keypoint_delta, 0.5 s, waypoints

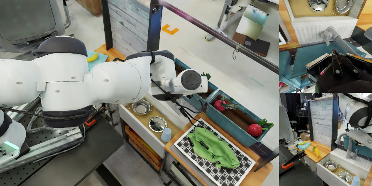R 185 907 634, 6 86 50, -70 -33 64, 0. Camera 1044, -1 83 56, 100 1 0

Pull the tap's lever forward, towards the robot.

R509503497499498503505501497
